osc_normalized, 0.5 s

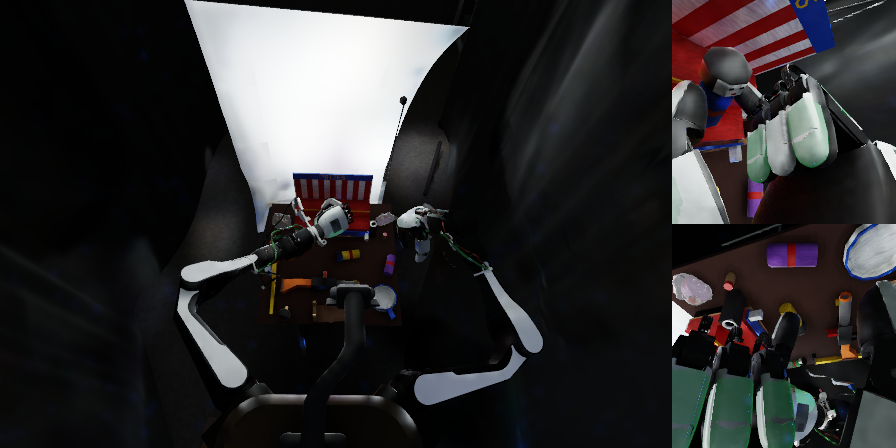R 403 -259 180, -53 45 -72, -83 -42 36, 52, tips 45 109 70, 47 33 76, 21 76 6, 35 74 -11, 48 72 -25. L 584 -11 141, 65 -15 -75, 20 -91 36, 25, tips 32 -95 72, 31 -44 75, 20 -73 13, 36 -71 1, 49 -73 -16. Camera -101 -20 1123, 54 0 -84, 0 -100 1

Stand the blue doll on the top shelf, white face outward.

[0.000, 0.000, 0.000, 0.000, 0.000, 0.000, -0.07, 0.000, 0.000, 0.000, 0.000, 0.000, 0.000, 0.000, 0.000, 0.000, 0.000, 0.000, 0.000, 0.000, 0.000, 0.000, 0.170, -0.098, 0.066, 0.371, -0.324, -0.176, 1.00, 0.000, 0.000, 0.000, 0.000, 0.000, 0.000, 0.000, 0.000, 0.000, 0.000, 0.000, 0.000, 0.000, 0.000, 0.000]
